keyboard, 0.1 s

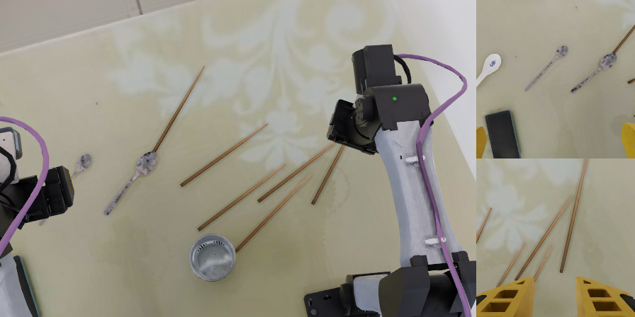R 197 881 285, -6 99 15, 95 10 -31, 27. L -320 762 162, -10 90 43, 98 0 22, 93. Camera 1060, 0 96 26, 100 0 0

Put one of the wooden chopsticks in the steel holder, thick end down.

R> a2 f12 w1 k2 e3 j1 x1
